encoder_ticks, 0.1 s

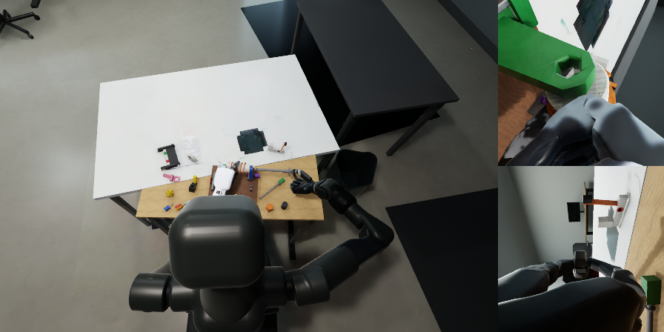R joints -39 -61 49 -2 164 3 -44, 493 -280 95, 91 42 -1, -2 3 -100, 11, tips -22 110 162, -23 143 179, -27 98 112, -46 102 113, -63 103 107. L joints -22 -1 -22 12 84 5 24, 511 -19 97, 55 -71 -44, 48 -16 86, 53, tips 47 101 159, 49 175 163, 42 111 102, 62 113 95, 77 117 89. Camera -27 -37 1125, 47 -3 -88, -4 -100 2
1603,1352,2605,2025,3915,2086,1543,11,-22,110,162,-23,143,179,-27,98,112,-46,102,113,-63,103,107,1803,2041,1802,2189,3006,2106,2325,53,47,101,159,49,175,163,42,111,102,62,113,95,77,117,89

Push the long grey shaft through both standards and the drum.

1607,1354,2604,2012,3914,2074,1542,0,-22,110,162,-23,143,179,-27,98,112,-46,102,113,-63,103,107,1803,2041,1802,2189,3006,2106,2325,4,47,100,159,49,174,163,42,111,102,62,113,95,77,117,89
